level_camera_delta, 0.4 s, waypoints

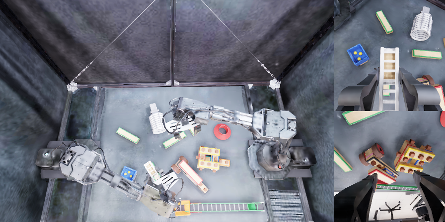R 74 852 254, 15 97 -19, 96 -10 27, 55. L -75 886 108, -30 75 58, 82 -10 56, 31. Camera 1056, -2 92 40, 100 2 0

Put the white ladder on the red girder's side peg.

R440497474497501499502 L559507545505520501469
